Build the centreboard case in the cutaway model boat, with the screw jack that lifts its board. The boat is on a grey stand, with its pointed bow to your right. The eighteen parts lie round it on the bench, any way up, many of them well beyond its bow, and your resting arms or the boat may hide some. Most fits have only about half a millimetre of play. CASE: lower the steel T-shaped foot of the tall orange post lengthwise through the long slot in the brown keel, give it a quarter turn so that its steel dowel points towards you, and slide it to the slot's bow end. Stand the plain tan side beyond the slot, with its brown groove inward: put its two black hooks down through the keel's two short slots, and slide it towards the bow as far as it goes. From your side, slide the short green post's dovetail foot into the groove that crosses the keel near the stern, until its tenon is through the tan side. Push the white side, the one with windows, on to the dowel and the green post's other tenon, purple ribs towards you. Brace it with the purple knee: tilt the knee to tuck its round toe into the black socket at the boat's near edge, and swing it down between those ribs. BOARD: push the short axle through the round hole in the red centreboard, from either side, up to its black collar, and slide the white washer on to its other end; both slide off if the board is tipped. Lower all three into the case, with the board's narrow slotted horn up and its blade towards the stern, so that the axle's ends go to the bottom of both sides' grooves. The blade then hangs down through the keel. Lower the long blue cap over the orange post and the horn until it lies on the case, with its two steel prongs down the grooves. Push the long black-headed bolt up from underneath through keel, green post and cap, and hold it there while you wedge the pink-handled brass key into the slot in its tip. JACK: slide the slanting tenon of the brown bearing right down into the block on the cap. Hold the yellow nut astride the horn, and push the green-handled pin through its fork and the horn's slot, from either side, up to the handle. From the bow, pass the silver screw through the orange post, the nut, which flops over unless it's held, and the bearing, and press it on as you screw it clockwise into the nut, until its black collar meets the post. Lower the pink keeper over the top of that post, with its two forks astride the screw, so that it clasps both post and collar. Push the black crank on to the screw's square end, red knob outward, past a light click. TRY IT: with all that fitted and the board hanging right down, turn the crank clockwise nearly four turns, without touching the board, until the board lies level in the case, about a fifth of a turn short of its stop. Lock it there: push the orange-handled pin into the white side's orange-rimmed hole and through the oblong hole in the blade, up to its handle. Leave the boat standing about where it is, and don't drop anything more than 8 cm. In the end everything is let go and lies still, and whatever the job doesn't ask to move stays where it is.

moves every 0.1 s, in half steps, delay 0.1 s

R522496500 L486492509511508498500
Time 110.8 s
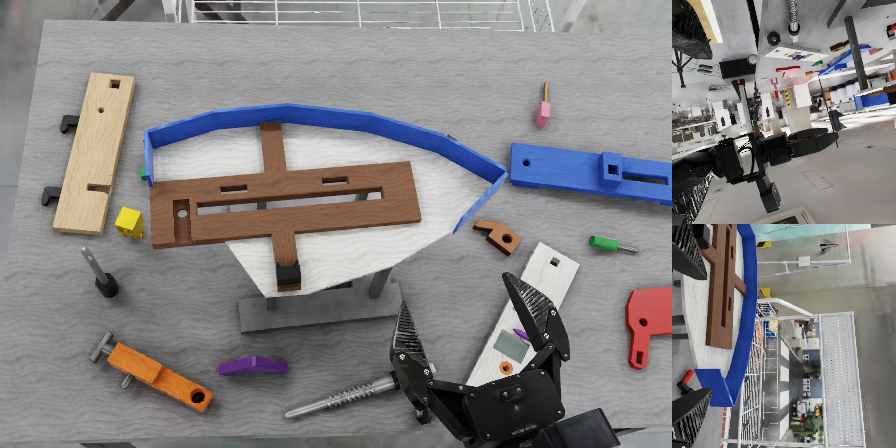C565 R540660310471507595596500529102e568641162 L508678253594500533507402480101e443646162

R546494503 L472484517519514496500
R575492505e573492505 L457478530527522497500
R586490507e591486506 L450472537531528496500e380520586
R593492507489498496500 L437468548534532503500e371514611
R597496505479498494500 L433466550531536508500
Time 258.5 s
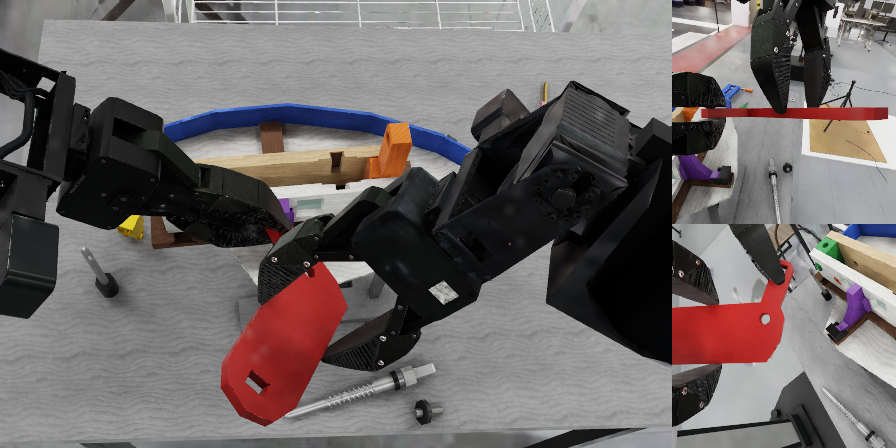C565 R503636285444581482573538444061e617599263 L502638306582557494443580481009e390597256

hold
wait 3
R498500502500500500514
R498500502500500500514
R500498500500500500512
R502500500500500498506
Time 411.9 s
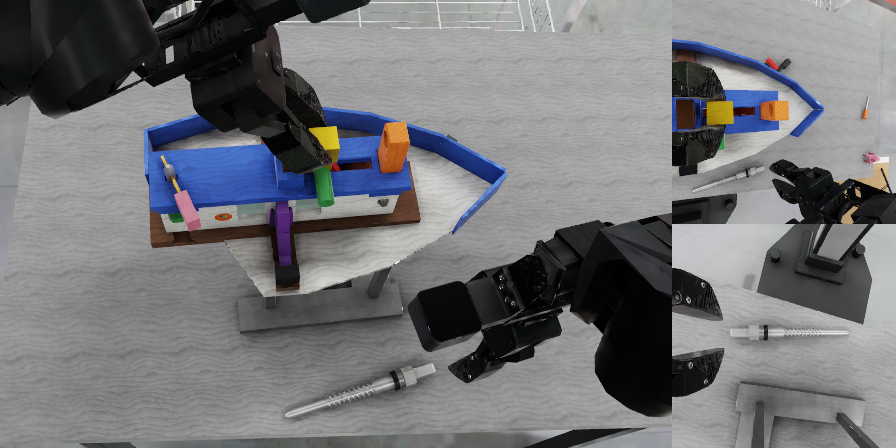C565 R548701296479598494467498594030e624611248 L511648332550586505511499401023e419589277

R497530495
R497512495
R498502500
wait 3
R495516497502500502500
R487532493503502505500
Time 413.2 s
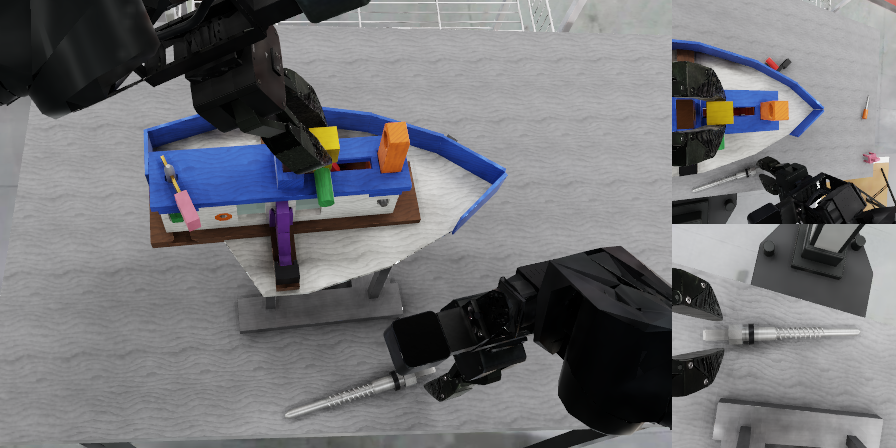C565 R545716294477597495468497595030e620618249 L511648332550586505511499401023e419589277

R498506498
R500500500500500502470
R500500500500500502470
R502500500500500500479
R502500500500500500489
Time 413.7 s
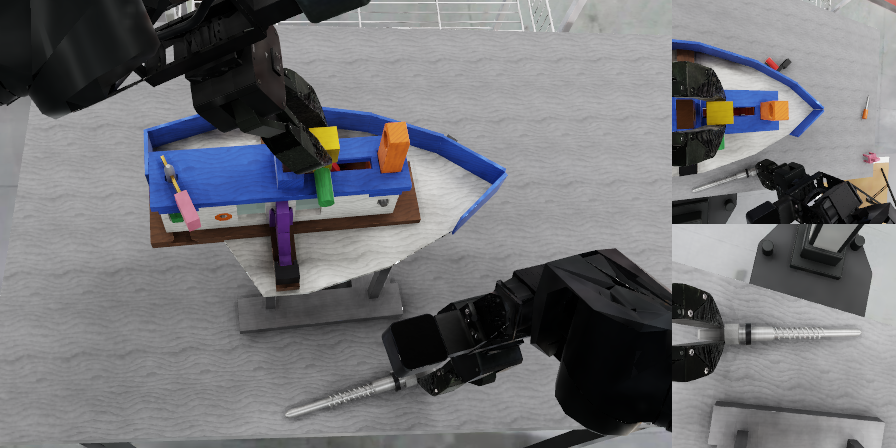C565 R544717294476597495468497595012e620619249 L511648332550586505511499401023e419589277

R502500500500500500489
R500500500500500500489
R500490500
R500478500
R502462502
R499450504
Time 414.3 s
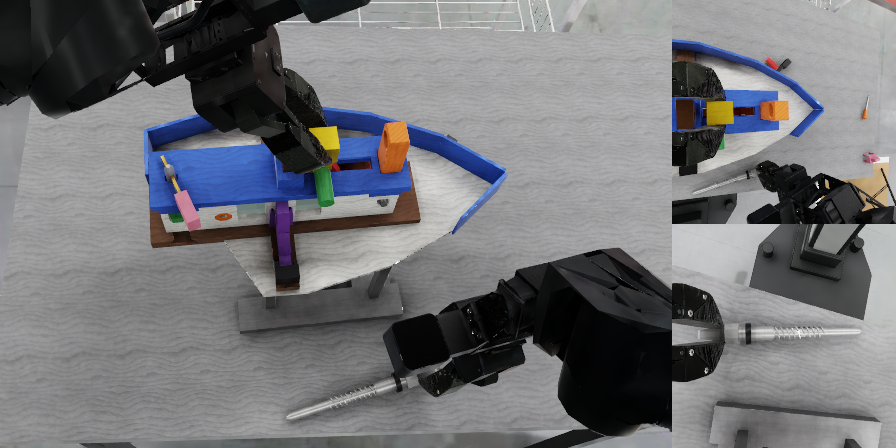C565 R544714293476597494468498595012e620618249 L511648332550586505511499401023e419589277

R499448506
R497450505
R499470504
R500488502
hold
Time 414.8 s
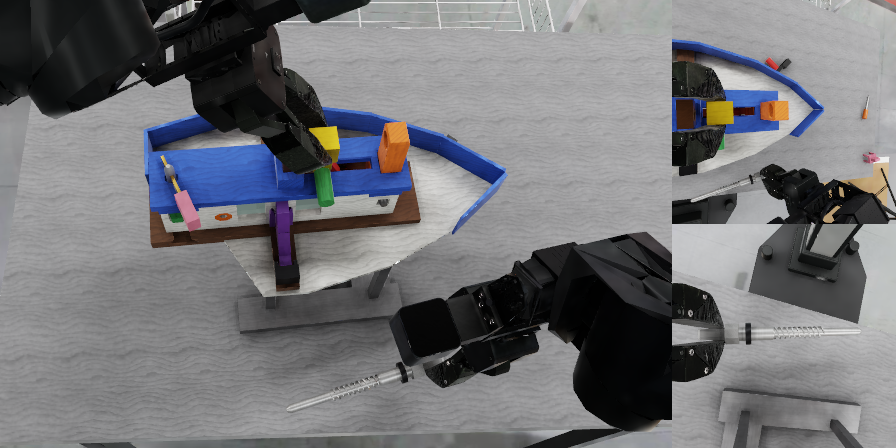C565 R544705294476597495468497595012e623614249 L511648332550586505511499401023e419589277

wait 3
R510484492
R520470482
R532450482
R538436485
R544422505516502503490
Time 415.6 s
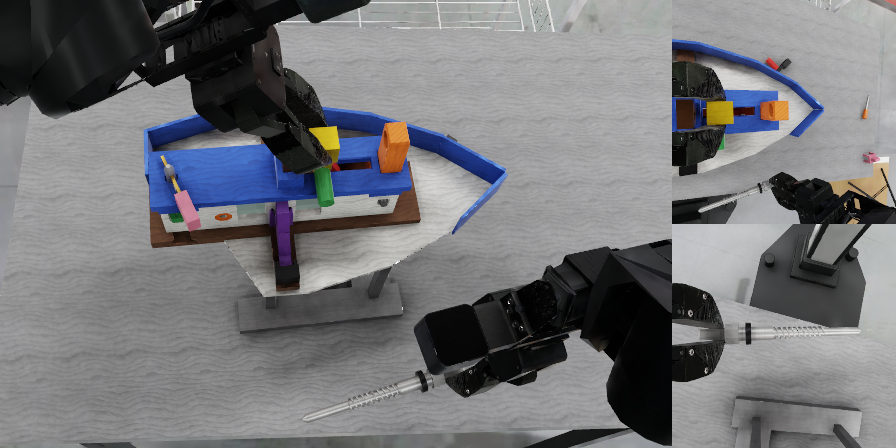C565 R550697290477597494469498595012e627607243 L511648332550586505511499401023e419589277

R545418519527504508490
R545422530533504509490
R541426537535504509490
R540428545535506507490
R540428553535506507490
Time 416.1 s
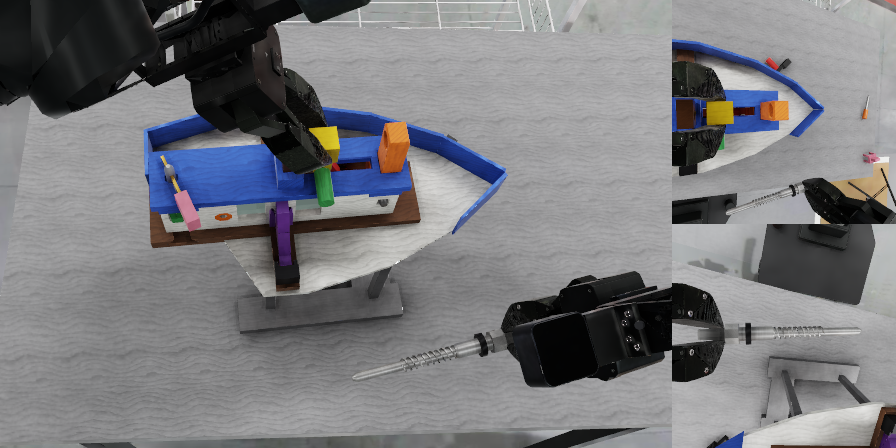C565 R562678298471593520474472592012e636589226 L511648332550586505511499401023e419589277

R539428561535504509490
R543430568535506509490
R544432576535508509490
R541436578535506509490e496470479
R540440584535506509490e498480491
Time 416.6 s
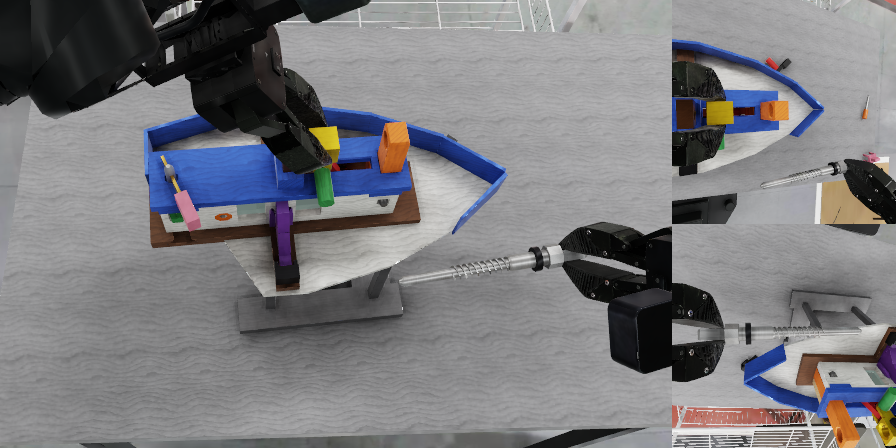C565 R572659315465579551482441579012e636578213 L511648332550586505511499401023e419589277

R541444588535508507490
R531456580529506506490
R520468563524504505490
R514476552519504506490
R509484535511502504490
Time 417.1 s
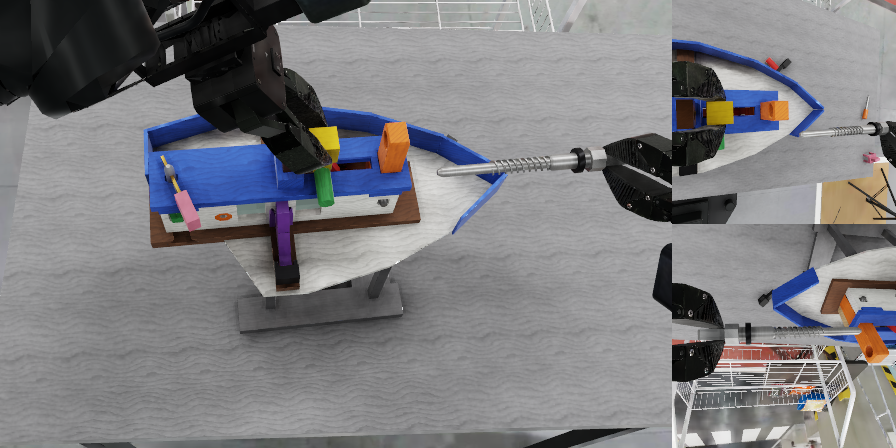C565 R579647335464560572490421561012e636577214 L511648332550586505511499401023e419589277

R496494528510500502490
R486498528512502502490
R483502521507502504490
R487504516505500503490
R488504510
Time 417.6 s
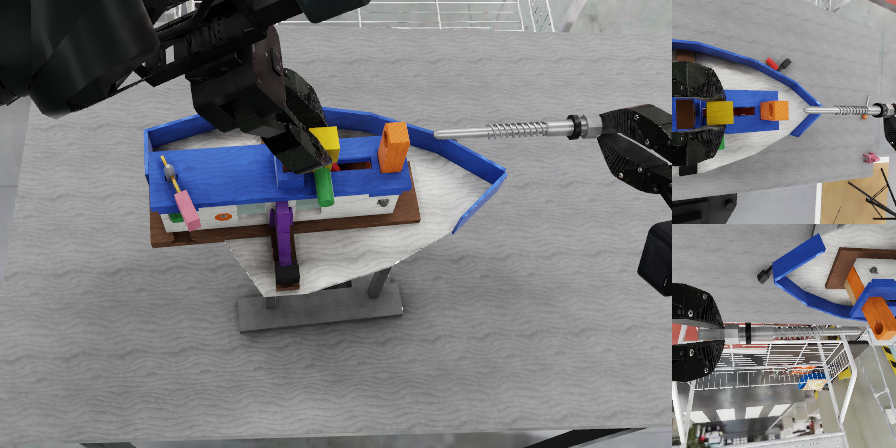C565 R578645342463552577493416553012e636581218 L511648332550586505511499401023e419589277

R489510502
R486508499
R484508499
R484508499
R488506498
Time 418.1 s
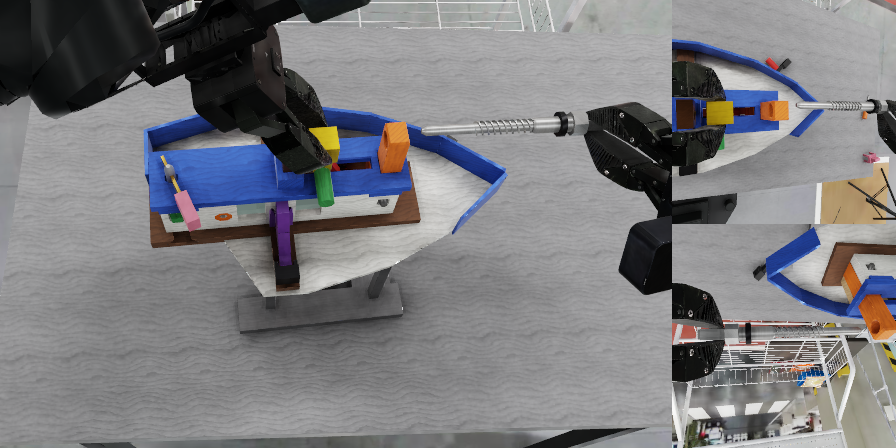C565 R575646343464551578494415553012e636582220 L511648332550586505511499401023e419589277

R494504499
hold
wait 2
R498502498
R498500498500498500490
R496498497
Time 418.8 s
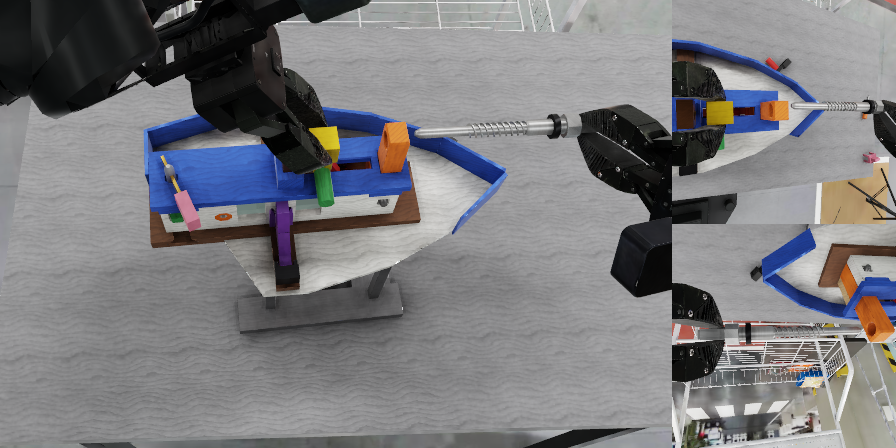C565 R574647342463551578494415553012e636583220 L511648332550586505511499401023e419589277

R499496496500496500490
R496496497
R496498499
R492498500
R488498500
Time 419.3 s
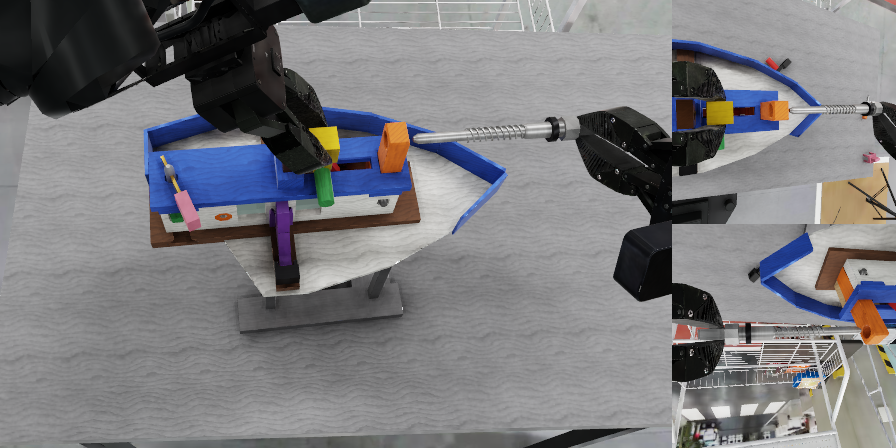C565 R573647342462551577493415553012e636583220 L511648332550586505511499401023e419589277

R484496499
R478496498
R472496496
R470496496
R472496498
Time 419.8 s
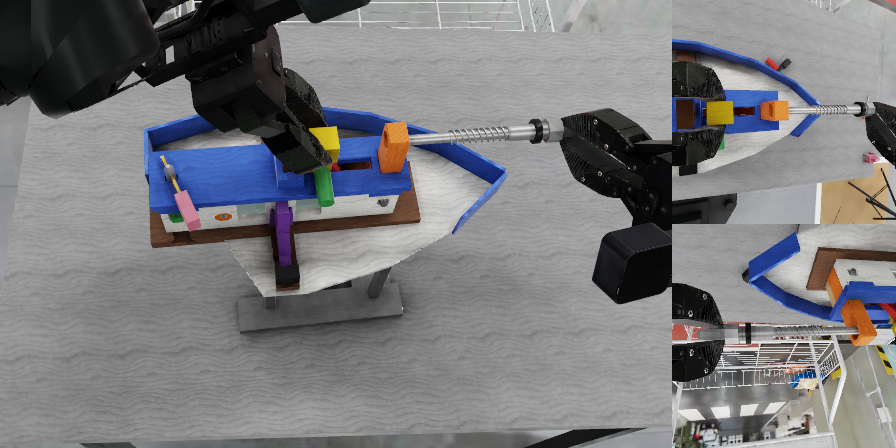C565 R569647341462551577493415553012e636584221 L511648332550586505511499401023e419589277

R472496498
R482496498
R484496499
R486496499
R480496498
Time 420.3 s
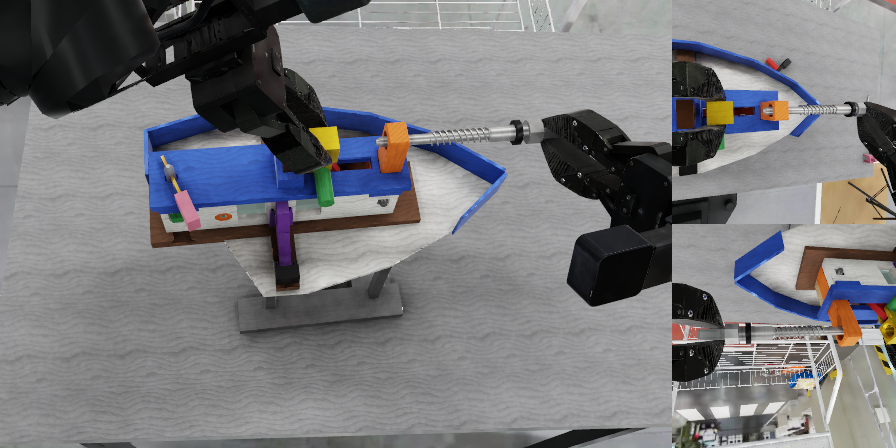C565 R564647340462551577493415553012e636586223 L511648332550586505511499401023e419589277

R486496499
R486496499
R486496499
R484494499
R490496500
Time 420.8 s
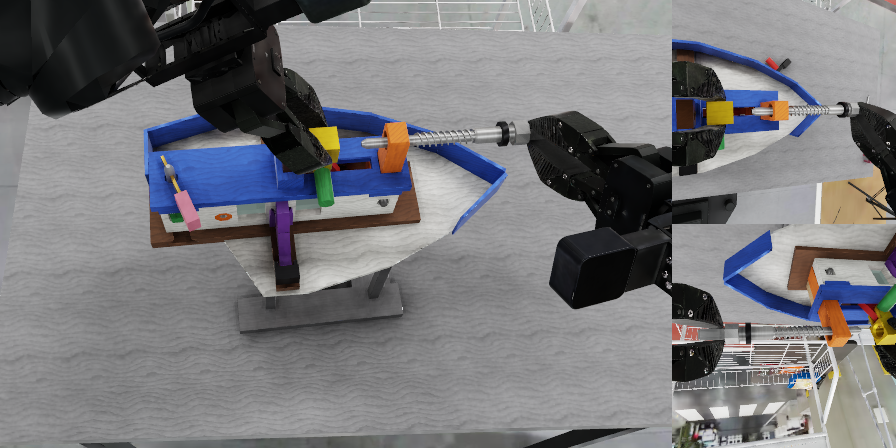C565 R560647340462551577493415553012e636587225 L511648332550586505511499401023e419589277

R496496501
R498496502
hold
R498496500
R498496500
hold
R500496502
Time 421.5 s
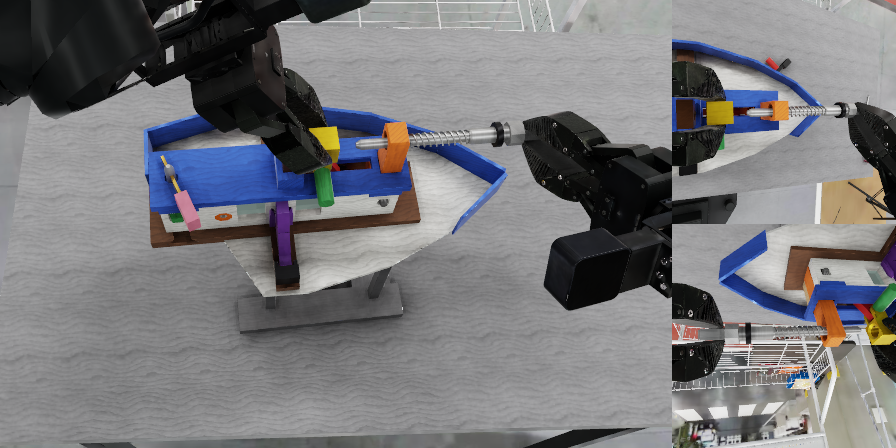C565 R560647340461551577493415553012e636587225 L511648332550586505511499401023e419589277

R502496502
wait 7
R494500499
R490500500
R484500499
R484498499
R482500498
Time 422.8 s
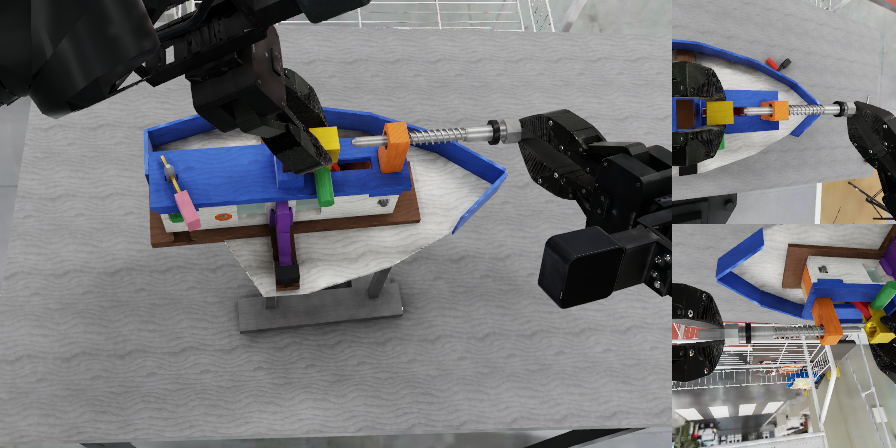C565 R558646340462551577493415553012e636588226 L511648332550586505511499401023e419589277

R482500498
R482500496
R484500497
R484500499
R484500499
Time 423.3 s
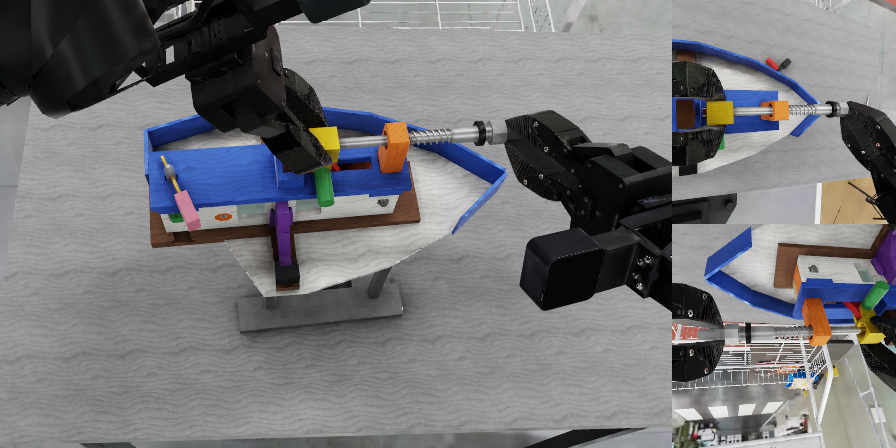C565 R555646340462551577493415553012e635590228 L511648332550586505511499401023e419589277

R480498496
R478498496
R478500496
R480500498
R484500499
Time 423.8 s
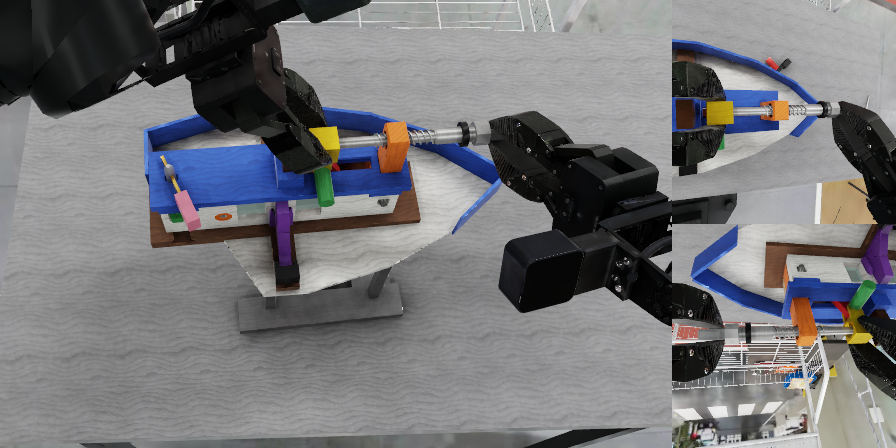C565 R551646339462551577493415553012e635592231 L511648332550586505511499401023e419589277

R482500496
R484500497
R484500497
R490500498
R494500499
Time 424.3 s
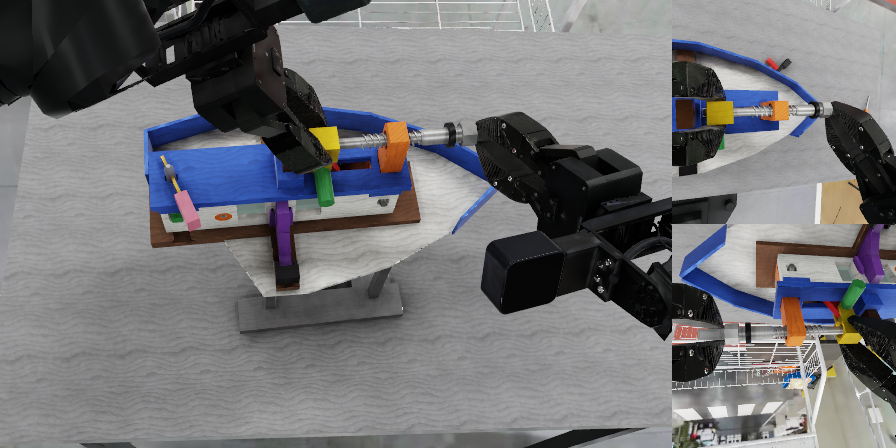C565 R548646339462551577493415553012e634594233 L511648332550587505511499401023e419589277

R496500499
R496500499
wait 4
R494500499
R490500500 L500500502
R488500500
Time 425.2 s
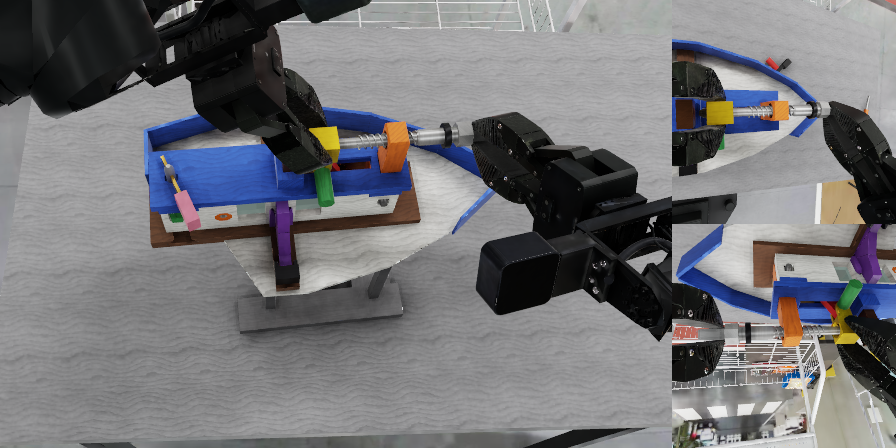C565 R546646339462551577493415552012e634595234 L511648332550587505511499401023e419589277

R490500498
R490500498
R488500498
R486500497
R486500497
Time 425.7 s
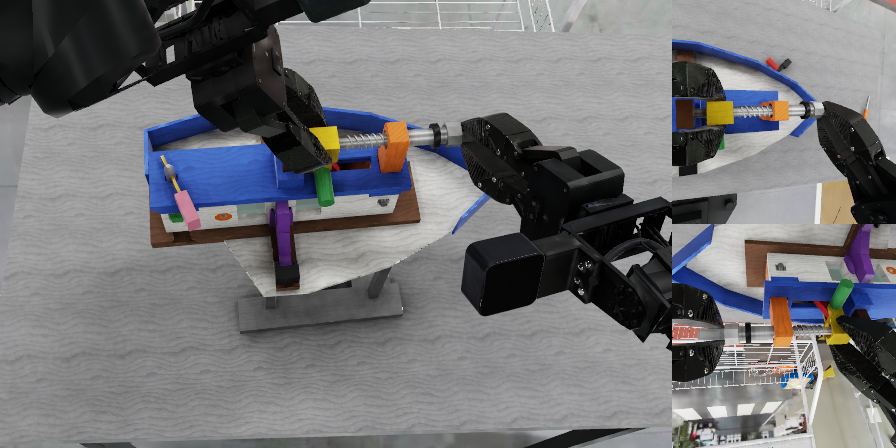C565 R544646338462551577493415552012e633597236 L511648332550587505511499401023e419589277

R484500497
R481500494
R481498494
R485498495
R485498493
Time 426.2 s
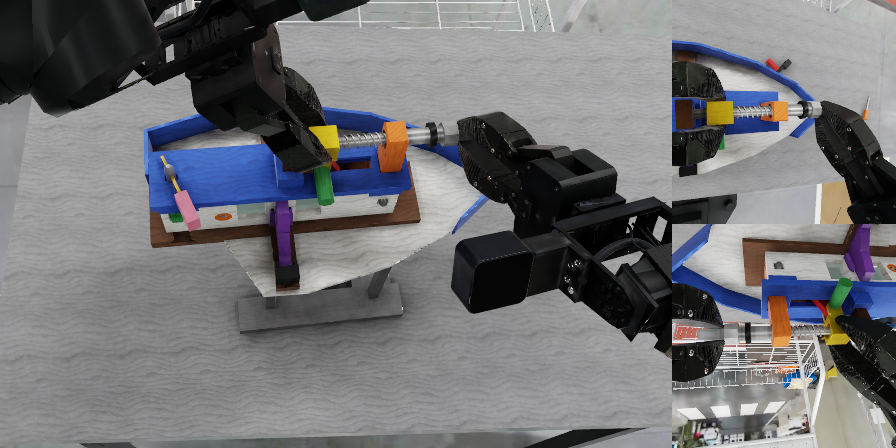C565 R543647339463551578493415553012e632598237 L511648332550587505511499401023e419589277

R485498493
R485498493
R485498495
R485498495
R485498493
R485498493
R485498495
R485498495
R485498495
R485498493
R491500494500498502490
R497500495
R501500496500500502490
R505500497500502500490
R504500499
hold
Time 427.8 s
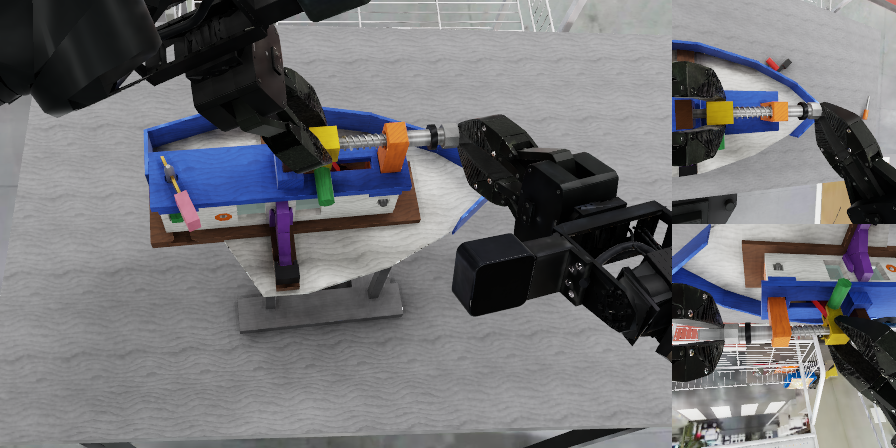C565 R543647338463551578494415553012e632598237 L511648332550587505511499401023e419589277

hold
hold
L500500500500500500514
L500500500500500500514
L500500500500500500512
L503496496500502500506
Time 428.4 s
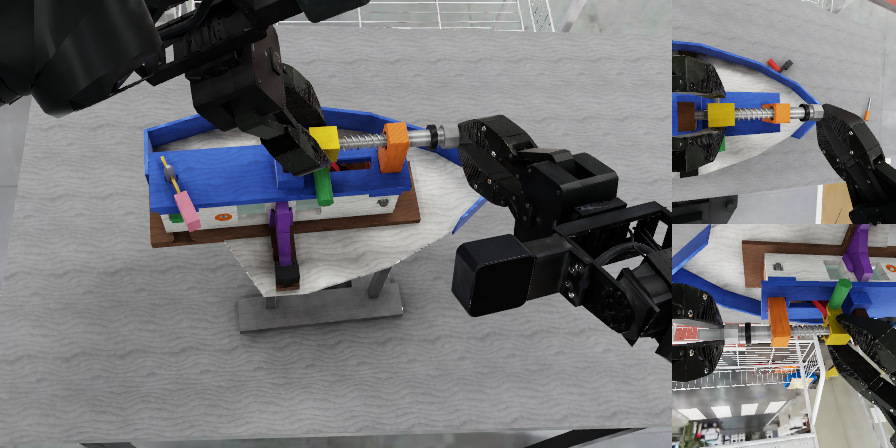C565 R543647338463551578494415553012e632598237 L510648333549587505511499401032e419589277

L506492499
L506492499
L506492499
L504492499
R496500499 L504486499
R494500499 L502480498
R492500498496498501490 L498470498
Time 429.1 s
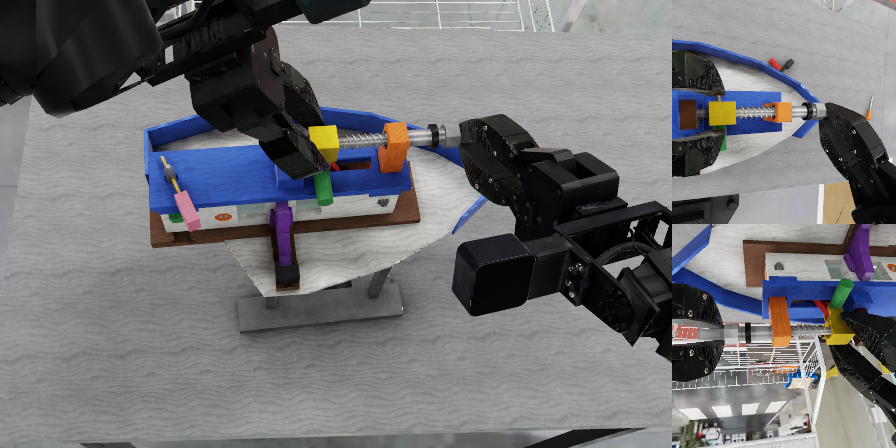C565 R544646338464551578494415553012e632598237 L510648332549587504511499401035e419589277

R492502498492498500490 L496464497
R494500499 L500470500
R492500498492500498490 L502476498
R492500498488500498490 L502476498
R492500498488500500490 L502474498
